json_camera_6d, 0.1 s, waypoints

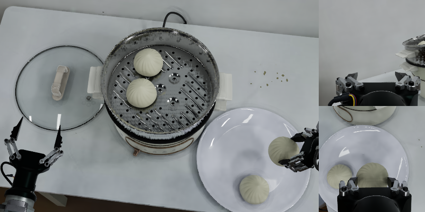R 325 117 1066, -35 17 92, 51 -79 34, 69. L -287 41 1005, 13 -89 45, 96 23 19, 90. Camera 1138, 0 -38 -92
{"right": {"position": [0.325, 0.117, 1.066], "rotation": [-0.785, -0.591, -0.187, 0.513, -0.789, 0.338], "gripper": 0.069}, "left": {"position": [-0.287, 0.041, 1.005], "rotation": [0.267, -0.402, -0.876, 0.955, 0.230, 0.185], "gripper": 0.090}}

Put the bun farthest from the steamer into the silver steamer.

{"right": {"position": [0.268, 0.040, 0.982], "rotation": [-0.690, -0.706, -0.162, 0.651, -0.702, 0.288], "gripper": 0.065}, "left": {"position": [-0.287, 0.041, 1.005], "rotation": [0.267, -0.402, -0.876, 0.955, 0.230, 0.185], "gripper": 0.090}}
